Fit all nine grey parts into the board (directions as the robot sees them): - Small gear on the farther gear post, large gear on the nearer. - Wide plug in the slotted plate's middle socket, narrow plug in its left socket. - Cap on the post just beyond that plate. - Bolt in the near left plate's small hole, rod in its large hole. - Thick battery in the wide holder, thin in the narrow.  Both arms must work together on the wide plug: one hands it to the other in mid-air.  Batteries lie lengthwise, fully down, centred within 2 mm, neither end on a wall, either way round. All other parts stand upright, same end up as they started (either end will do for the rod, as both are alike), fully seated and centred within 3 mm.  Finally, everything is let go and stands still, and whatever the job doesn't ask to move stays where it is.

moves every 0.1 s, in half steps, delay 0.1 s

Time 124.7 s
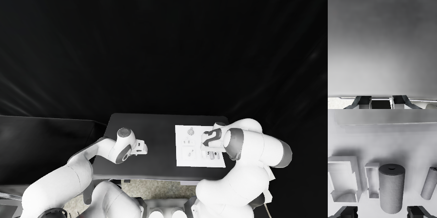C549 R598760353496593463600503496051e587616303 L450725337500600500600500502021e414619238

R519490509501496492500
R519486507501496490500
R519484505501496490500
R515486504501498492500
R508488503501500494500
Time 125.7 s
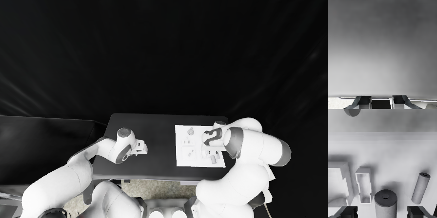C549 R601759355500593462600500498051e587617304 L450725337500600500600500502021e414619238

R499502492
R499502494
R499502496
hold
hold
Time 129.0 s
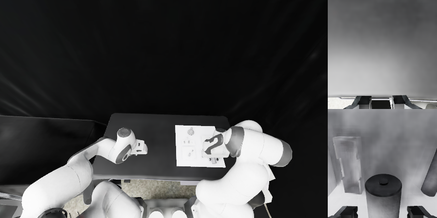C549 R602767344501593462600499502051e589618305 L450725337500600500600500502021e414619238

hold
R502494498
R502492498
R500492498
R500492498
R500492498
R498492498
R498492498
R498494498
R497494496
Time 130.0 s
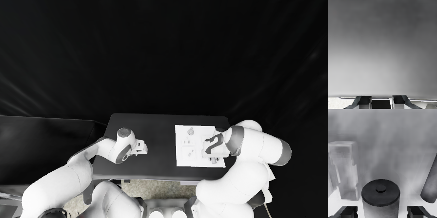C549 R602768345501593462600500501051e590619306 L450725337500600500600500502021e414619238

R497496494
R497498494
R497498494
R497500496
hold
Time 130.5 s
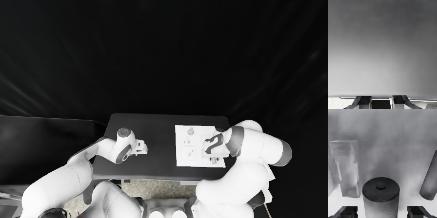C549 R602767345501593462600499501051e589619305 L450725337500600500600500502021e414619238

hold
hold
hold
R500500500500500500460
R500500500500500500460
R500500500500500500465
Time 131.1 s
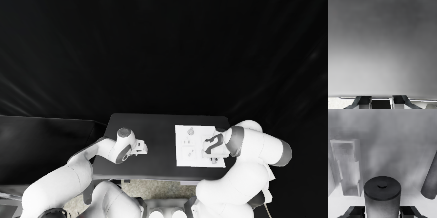C549 R602767344501593462600499501034e589618305 L450725337500600500600500502021e414619238

R500500500500500500469
R500500500500500500469
R500500500500500500469
R500488500
R500478500
R498466500
R496458501502500500490
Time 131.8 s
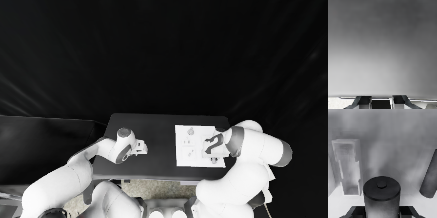C549 R602766345501593462600499502032e589618304 L450725337500600500600500502021e414619238

R487450506508502501490
R475446511512502502490
R453446525523504505490
R434448535533504504490
R442462530529502504490
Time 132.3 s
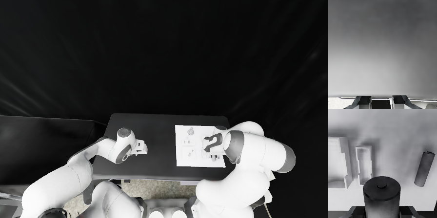C549 R599758348502595469600498501032e584614298 L450725337500600500600500502021e414619238

R441474528531502502490
R440482532533504504490
R440494534531504504490
R444500532527504502490
R455512524521504503490
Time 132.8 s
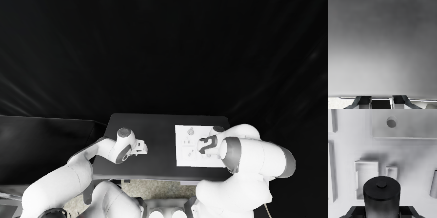C549 R590754354502599488600498500032e578611292 L450725337500600500600500502021e414619238

R462520519516506502490
R474530514510506503490
R479538511505506503490
R487536510
R491538511
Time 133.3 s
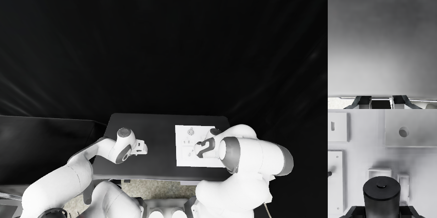C549 R585755355502600496600498499032e578611293 L450725337500600500600500502021e414619238

R493536511
R494534513
R494534513
R494534513
R496532513
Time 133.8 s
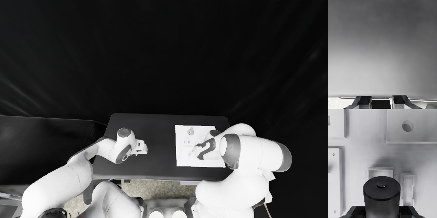C549 R585759355501600496600499499032e579613296 L450725337500600500600500502021e414619238

R496532513
R496528513
R496524515
R496520515
R496520515
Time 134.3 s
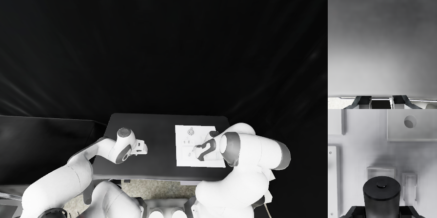C549 R585760354501600496600499499032e581614298 L450725337500600500600500502021e414619238

R496518515
R496518515
R498514512
R499508508
R501502504
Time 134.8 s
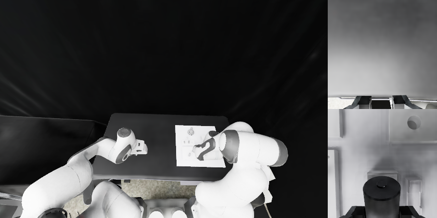C549 R584763356500600496600500497032e581615301 L450725337500600500600500502021e414619238

hold
R500494498
R500494498
R499494496
R499494496
R499494496
R499494496
R499494496
R499494496
R499494496
R499494496
R499494496
R499496496
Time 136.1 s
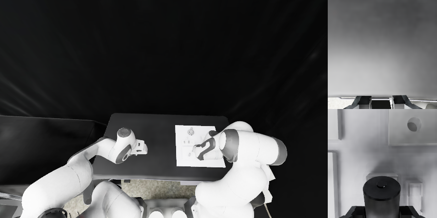C549 R584763356500600496600500497032e582615302 L450725337500600500600500502021e414619238

hold
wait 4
R500506500
R500510498
R499512496492500501490
R501514494488498500490
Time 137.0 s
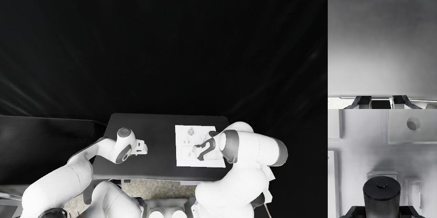C549 R584763356501600496600499497032e581615301 L450725337500600500600500502021e414619238

R501516494480498501490
R502518498474500502490
R499520496470500502490
R499524496468502502490
R497528496468502504490
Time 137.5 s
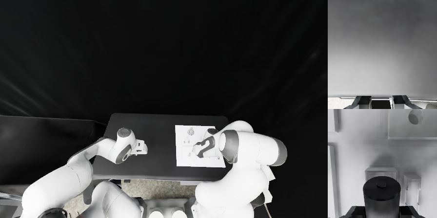C549 R584762355502599486600497499032e581615302 L450725337500600500600500502021e414619238

R495530497469502506490
R495532497469504506490
R494532499471504508490
R494532499473502508490
R494532499475502507490
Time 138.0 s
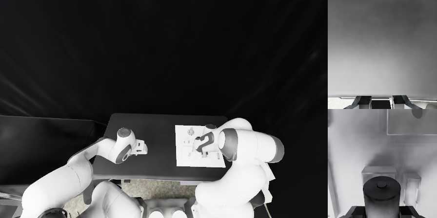C549 R585763355503596472600496499032e582617305 L450725337500600500600500502021e414619238

R494530501481502507490
R494528501487502508490
R494526501491504507490
R494524501493504507490
R496524501493504507490
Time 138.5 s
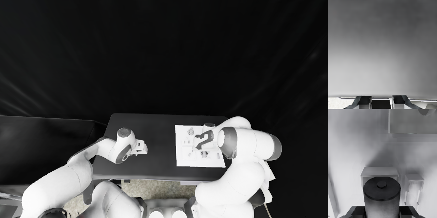C549 R585764356503594466600497499032e582618307 L450725337500600500600500502021e414619238

R496522501493504507490
R496522501493504507490
R496522501493502507490
R498516500495500505490
R500510500
hold
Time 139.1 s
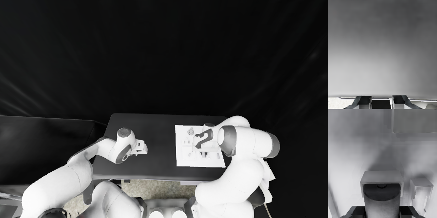C549 R584766356500593463600499497032e583620310 L450725337500600500600500502021e414619238

R500500500
R500500500500500500490
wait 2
R500498500500500500514
R500496500500500500511
R500484500500500500511
R500474502
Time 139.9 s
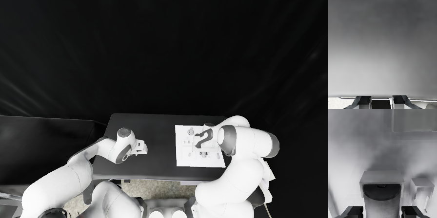C549 R584766355500592462600499497041e584620310 L450725337500600500600500502021e414619238

R501462506
R503450508
R515442506
R529434504
R563442500504502497500
